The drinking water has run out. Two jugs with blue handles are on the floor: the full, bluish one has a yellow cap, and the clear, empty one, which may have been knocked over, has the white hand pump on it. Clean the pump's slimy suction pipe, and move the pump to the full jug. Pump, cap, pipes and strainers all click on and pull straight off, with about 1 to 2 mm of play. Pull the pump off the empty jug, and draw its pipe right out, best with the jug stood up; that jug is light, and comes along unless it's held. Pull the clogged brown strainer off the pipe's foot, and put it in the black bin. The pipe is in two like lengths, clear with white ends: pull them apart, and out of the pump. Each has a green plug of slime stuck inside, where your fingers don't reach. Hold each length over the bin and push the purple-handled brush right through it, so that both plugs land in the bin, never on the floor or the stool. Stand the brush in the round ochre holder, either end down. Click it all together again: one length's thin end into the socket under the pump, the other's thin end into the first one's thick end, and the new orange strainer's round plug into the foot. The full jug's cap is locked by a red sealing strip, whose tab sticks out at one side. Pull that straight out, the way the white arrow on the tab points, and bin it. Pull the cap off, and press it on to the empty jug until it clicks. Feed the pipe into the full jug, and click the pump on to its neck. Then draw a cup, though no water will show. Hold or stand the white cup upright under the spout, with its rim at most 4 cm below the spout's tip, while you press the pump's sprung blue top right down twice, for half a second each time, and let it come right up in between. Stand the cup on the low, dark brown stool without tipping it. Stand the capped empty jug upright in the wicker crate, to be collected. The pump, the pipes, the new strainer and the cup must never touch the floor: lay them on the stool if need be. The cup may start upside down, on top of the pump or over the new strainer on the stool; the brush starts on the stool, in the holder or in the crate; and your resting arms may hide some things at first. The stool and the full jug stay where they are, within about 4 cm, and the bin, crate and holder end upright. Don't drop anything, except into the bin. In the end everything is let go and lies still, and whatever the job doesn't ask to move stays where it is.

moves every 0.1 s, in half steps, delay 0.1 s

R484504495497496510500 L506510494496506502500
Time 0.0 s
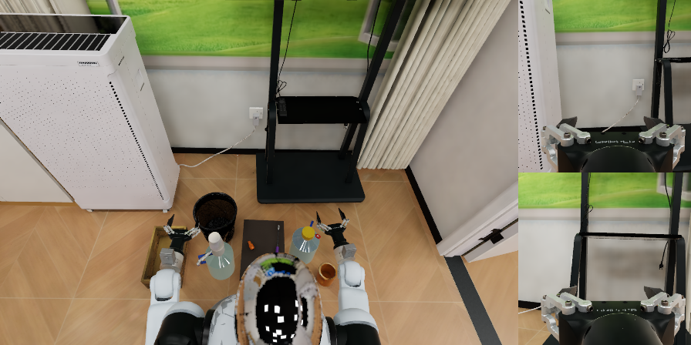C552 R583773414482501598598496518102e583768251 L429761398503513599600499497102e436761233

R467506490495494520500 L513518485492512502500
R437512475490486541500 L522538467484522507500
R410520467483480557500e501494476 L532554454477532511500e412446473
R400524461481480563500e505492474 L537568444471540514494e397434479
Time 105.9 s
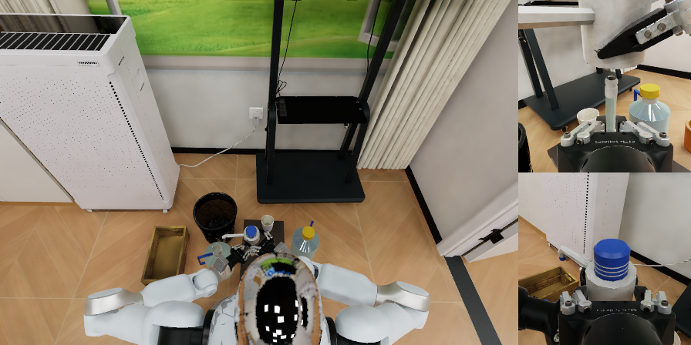C552 R495776381437543565568489572068e626736301 L502806386561533572575506434015e386734293

R498496502 L502496504
R498496502 L502496504
R500496502 L502496502
L500496502
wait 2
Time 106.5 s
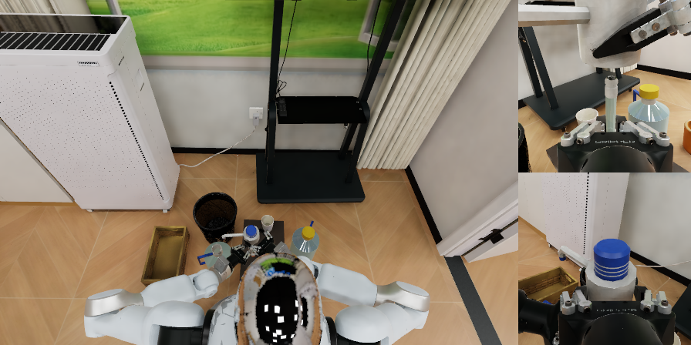C552 R495776381437542565568489572068e626737301 L502805386560533573575506435015e386735293

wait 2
L500488500
L498476500498498500490
L496466498
L498460498
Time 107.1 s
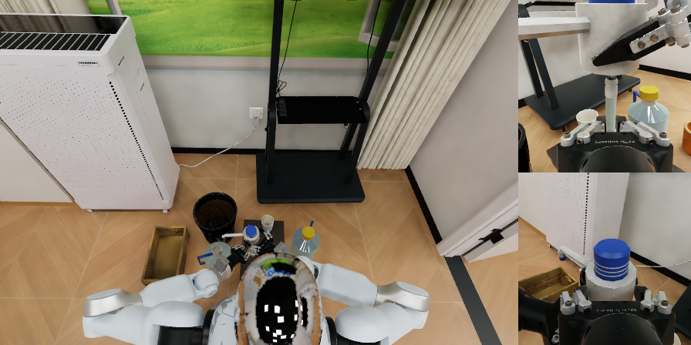C552 R495776381437542565568489572068e626737301 L502803385560534573576505435015e386733292

L498460500
L498458500
L498452504
L498448508
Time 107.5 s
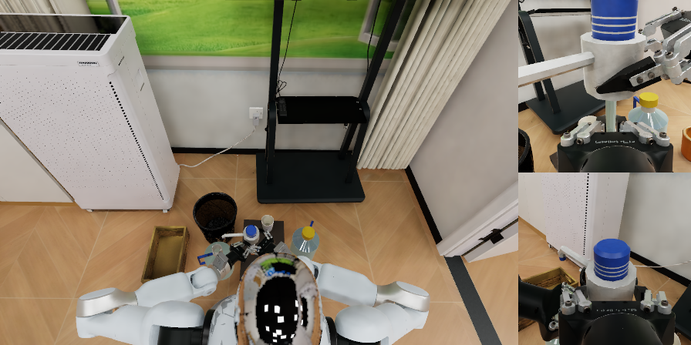C552 R495775381437542566568489572068e626737301 L501795385559534573576505435015e383729292

R500506498 L501448510
R502508498 L501452512
R502510496 L503464512
R504514498 L505468512506500498490
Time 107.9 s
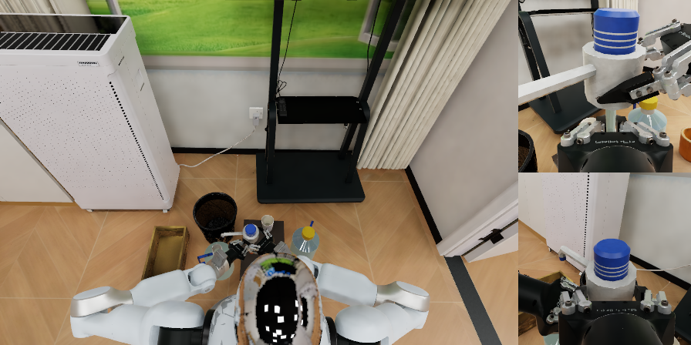C552 R494773382436540566568489572068e626737301 L500791385559536572576505435015e381726291

R506518496 L506486508506500496490
R506518496 L508502504506500496490
R506518496 L508512500
R504518496 L506520494e507518490
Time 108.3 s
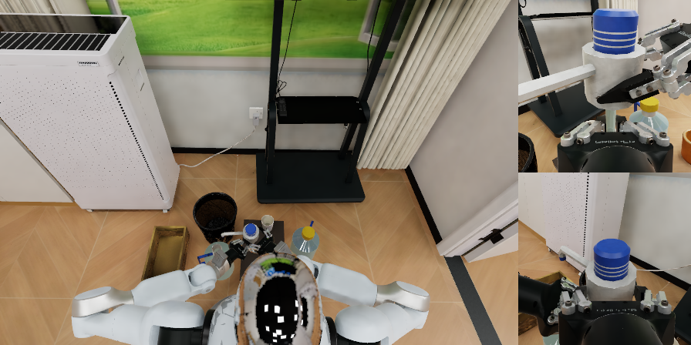C552 R494773382437540566568489572068e626737301 L501791385559534573576506435015e382727291

R502508498 L504510496e505512490
hold
R500494502
R500496502
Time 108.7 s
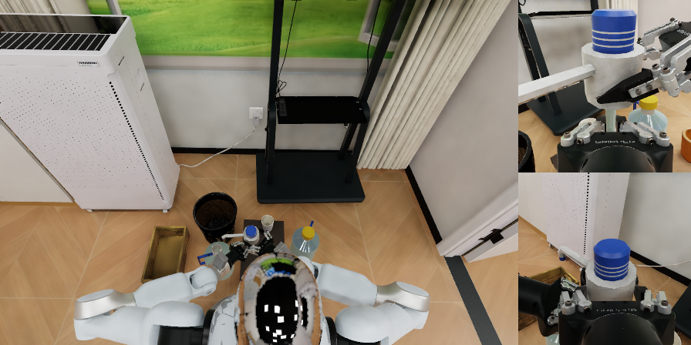C552 R495776381437542565568489573068e626737301 L501793385559534573576506435015e383729290

R500496502
R500496502
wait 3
L500500500500502500526
L500500498500502500526
L485496487500500502521
L475494473498498502506
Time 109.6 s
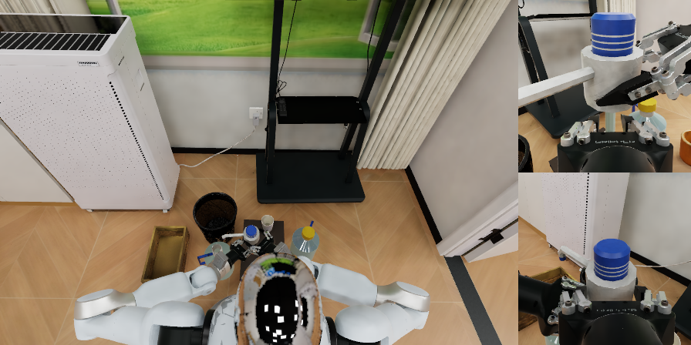C552 R495776381437542565568489572068e626737301 L502792385560532573576506435036e382728290

L464488456
L457484444
L465492454
L480498467
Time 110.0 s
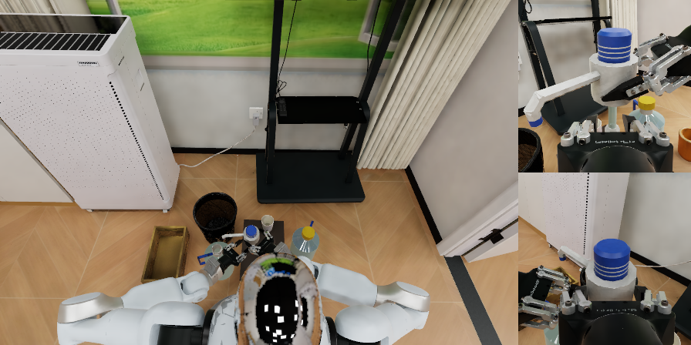C552 R495776381437542565568489572068e626736301 L494788377559533574576506436039e378720286

R516494507 L491500482
R537488512498500502490 L495506490
R578470530498502502490 L498508494
R604456541498504500490 L498508494
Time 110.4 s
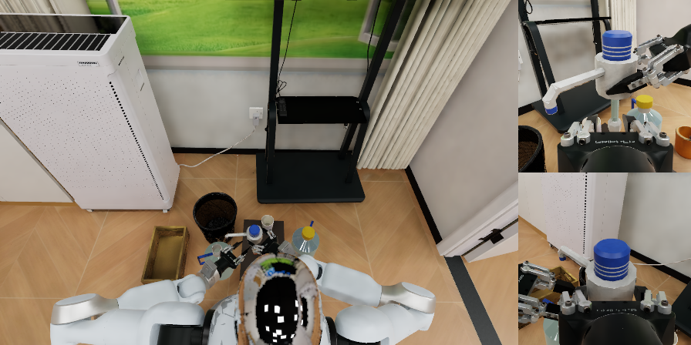C552 R500775382436543564568492573068e630732298 L493787375560533573576506435039e376717284

R625448551500506498490 L516516503496504502500
R625446549498506500490 L537526512494506504500
R627448551498506500490 L576536534492510504514
R627448553500506500490 L605548549490514507514
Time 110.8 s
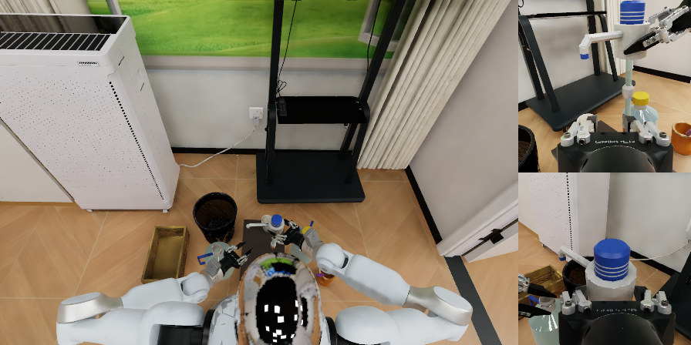C552 R523766389437545564570495572068e641716289 L499791376561537570574505433041e379722287

R631450553500506500490e525438449 L615548558490514509521e577610558
R631452551498506498490e520446453 L615552560490514509514e589600561
R633454551496508498490 L615552562490514509519
R633456549496506500490 L614554564491514511513
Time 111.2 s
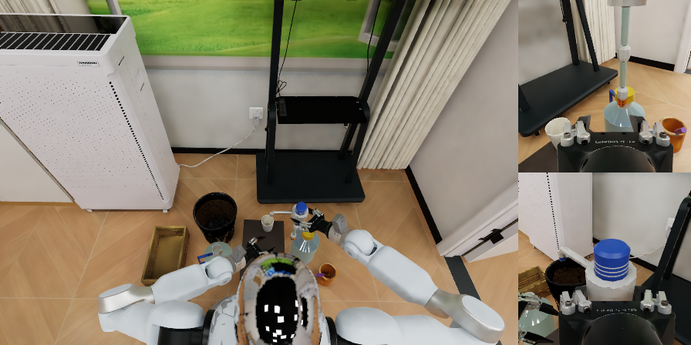C552 R548757398439546564571498570068e646703280 L523802386566545559565503424064e395742300

R633452553498506500490 L615556560489514511518
R633452553498508498490 L615560558489514511513
R617456546498508498490 L601554553490512509516e608530568
R602458541500506500490 L585550548490510509510e599520557
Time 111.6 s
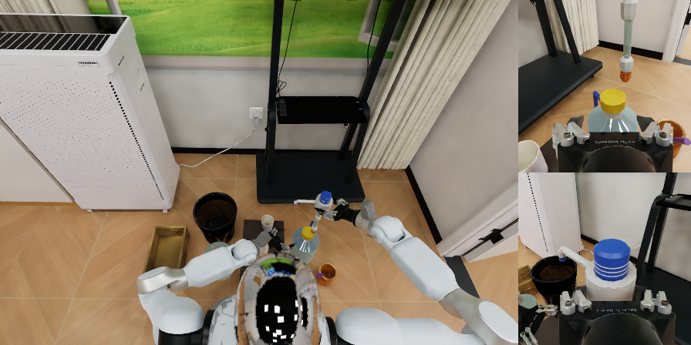C552 R572749406440549564573501568068e648696276 L548811397569553548556501417085e417752317

R570470528 L554538535492506506508
R549480521 L531524526496504504500
R523490511 L511518511
R510494505 L502512502
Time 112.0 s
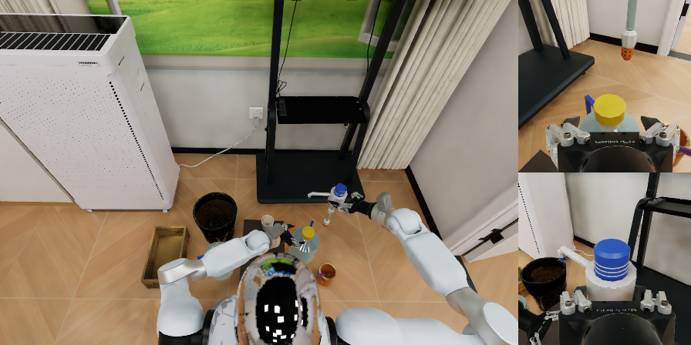C552 R585745411441549565574501567068e648695275 L559817403570557543553500415095e430754324

R502496502 L498506498
L500504496
L500504496
L500504496
L500504498
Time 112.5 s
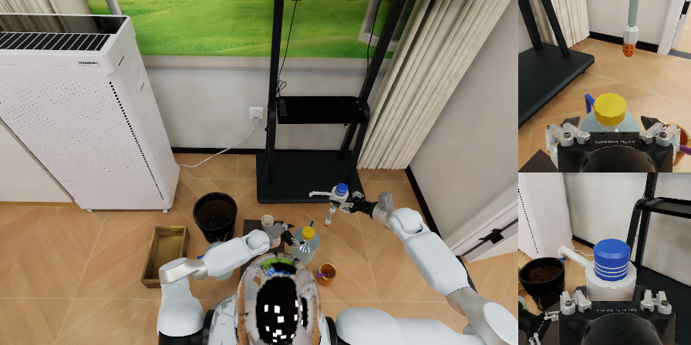C552 R585745411442549565575501567068e648695275 L559818403570558543552500415095e431754325

hold
hold
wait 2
L512510507
L523518513
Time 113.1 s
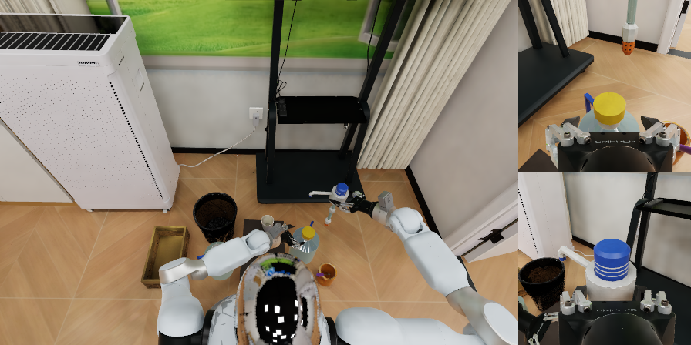C552 R585744412442549565575501567068e648695275 L560819403570558542552499415095e433755325

L537530522
L544540530
L546544530
L542546530
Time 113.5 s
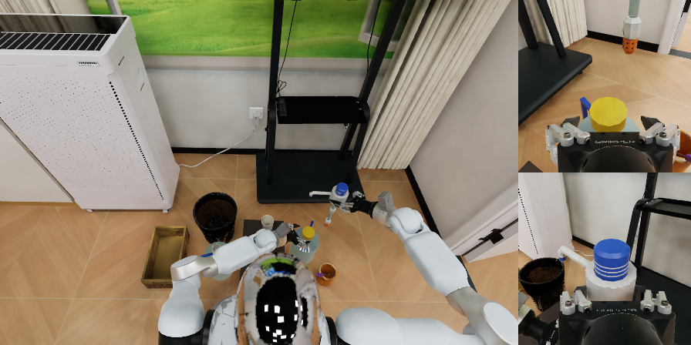C552 R585744412442549565575501567068e648695275 L569824407570558542552499414095e441755328

L529536524
L517526519
L505514512500498502460
L500506504500498502460
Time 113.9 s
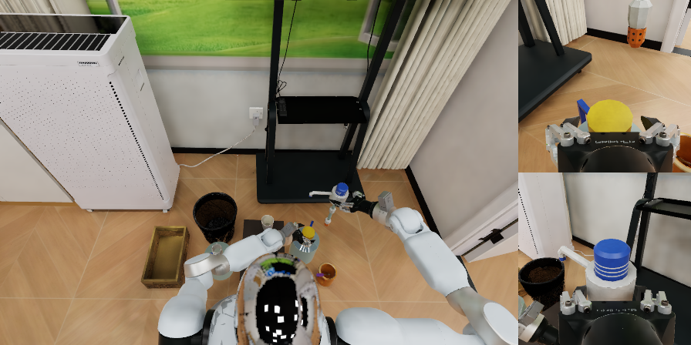C552 R585744412442549565575501567068e648695275 L575830411570558542552499415090e451755330

L498502502502500500466
L500500500502500500485e495490510
L498500500500500500486e495490510
L498500500500500502486
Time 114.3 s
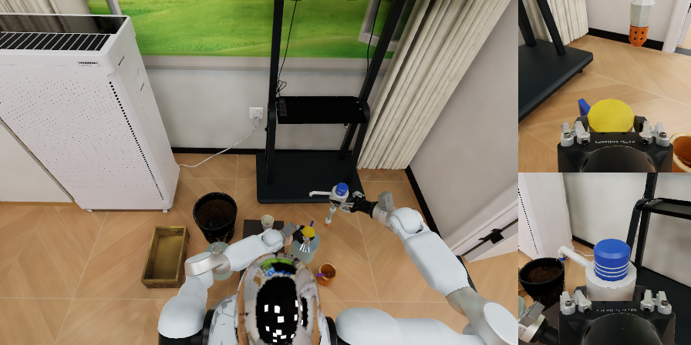C552 R585744412442549565575501567068e648695275 L575830411569558543553500415066e451755331

L500488500
L500476500
L502454502
L504436504
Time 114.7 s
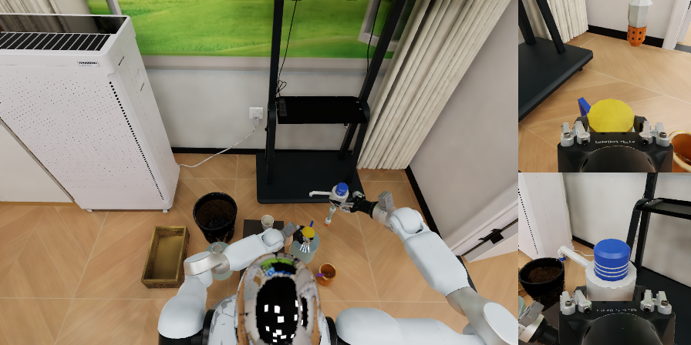C552 R585744412442549565575501567068e648695275 L574829411568559543553500415066e450754331

R488510501 L484432497
R476520501 L466432494502502498490
R448544499 L421440488502504498490
R430562496498500500490 L389450478500506498490
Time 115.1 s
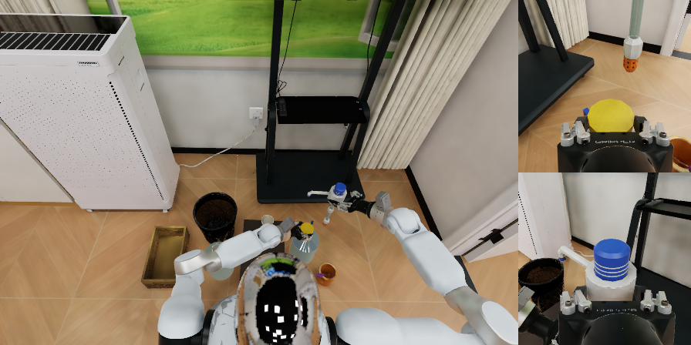C552 R583746413442548566575500566068e648696277 L568817410569559542552500414066e440752331

R425564492 L368458475500506500490
R435556491 L372458469
R458538494 L374460467500506498490
R470528494 L372466467500508498490
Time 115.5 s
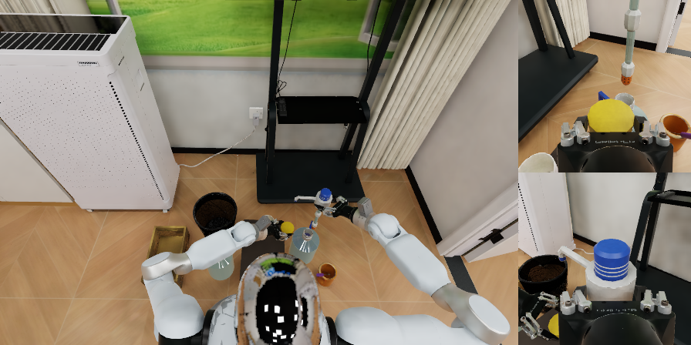C552 R570756413442549566575500566068e647702281 L541809405571559539548500413066e415745325

R486514497 L366478471
R494508496 L364488471500504500490
R498504498 L366504467498506500490
R498504498 L364512473498506500490e436458433
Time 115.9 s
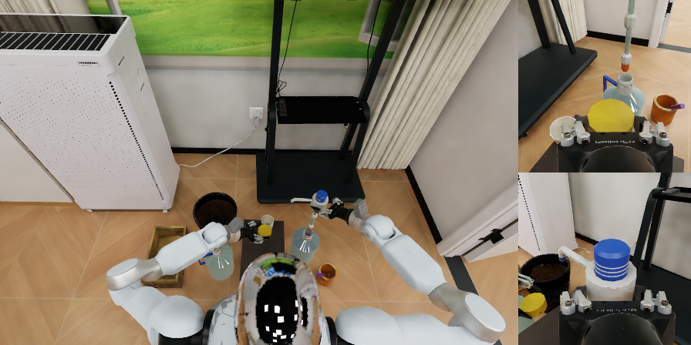C552 R568758412442549565575500566068e646703282 L514805399573558536544500410066e395734314

R500506498 L364526473e448466435
R500506498 L361534477500502500490
R500504498 L360544473
L361546477498502502490
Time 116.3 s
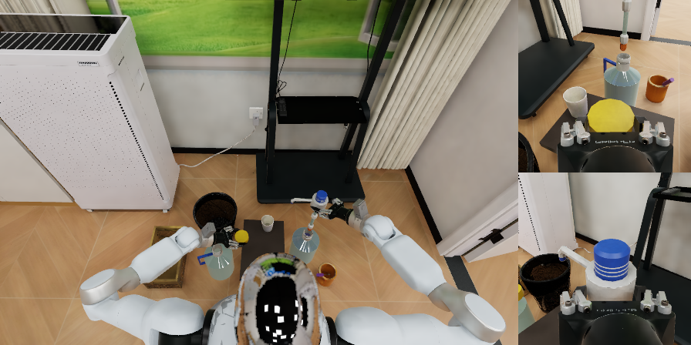C552 R568759412442549565575501566068e646703282 L487810393575558532539501408066e384726302

L377544479
L391538484498500500490e491494474
L425528486e495502482
L450518497500498500490
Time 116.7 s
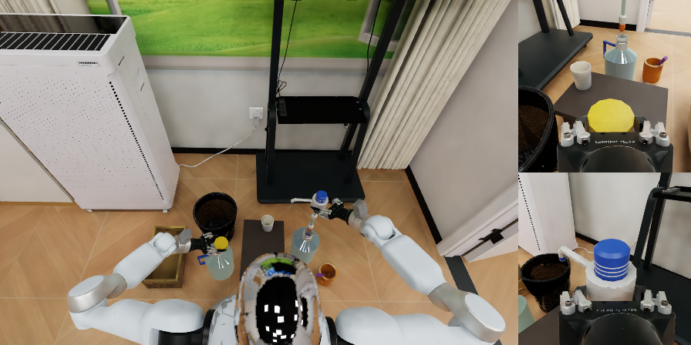C552 R568759412442549565575501566068e646703282 L464818387575559530537500407066e381722296

L478502503
L490498505
L498496504
L498496504
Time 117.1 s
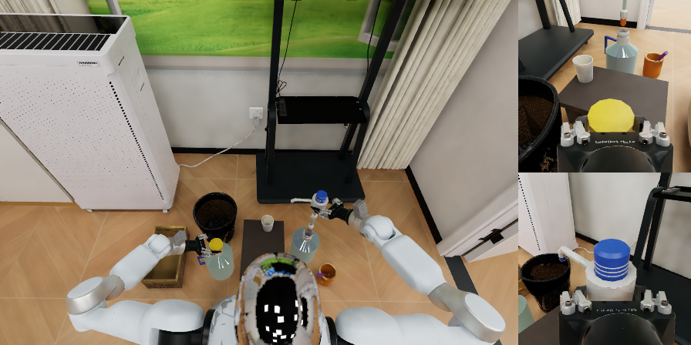C552 R568759412442549565575501566068e646703282 L460820387575559530537500407066e380722295

L498496504
hold
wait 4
R500516496 L502514500
R500534492 L504530500
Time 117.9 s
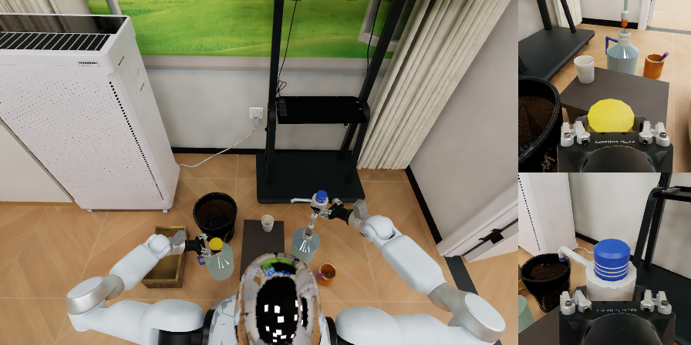C552 R568759412442549565575500566068e646704282 L459820388575558530537500407066e381723295

R500554492 L504540498
R500564496 L502542496
R500578498 L500534496
R502590500 L500526496
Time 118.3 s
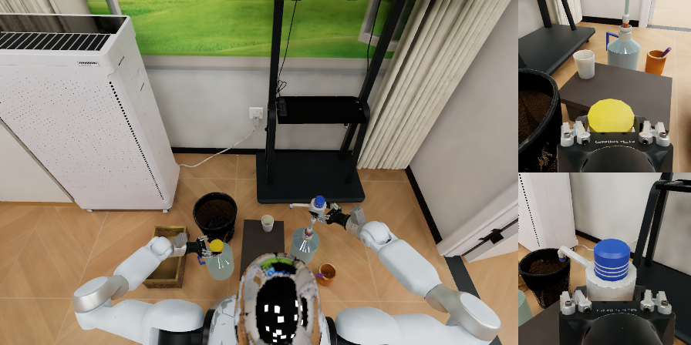C552 R567769411442548565575500566068e645707283 L460826388575558530537501407066e383726297

R502598500 L500520500
R502598500 L500522500
R504598500 L500520496
R504600500e476556509 L500514494
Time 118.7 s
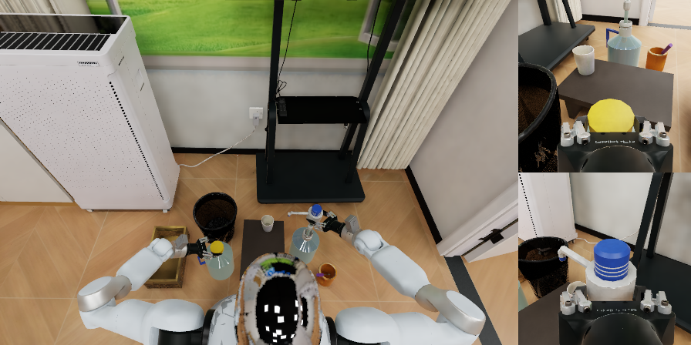C552 R567790412442548565575500566068e642716286 L460830388575558530537500407066e384728298

R504600500e474560509 L502512494
R502598500 L500512494
R504592502 L500512494
R502592500 L500512494
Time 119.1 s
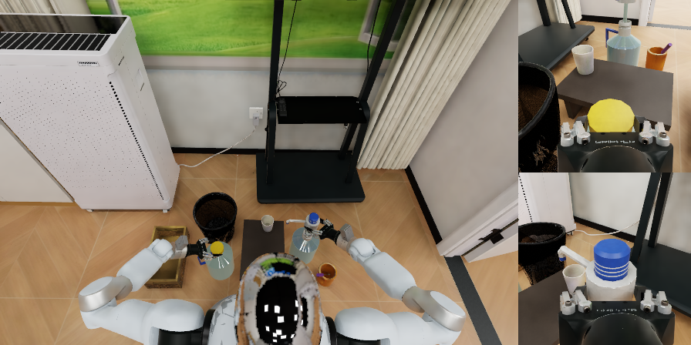C552 R568808412442548566575500566068e637726289 L460831388576558531537501407066e384729298

R502572498 L500512494
R502550498 L500512494
R502522502 L500512494
R500508500 L500512494
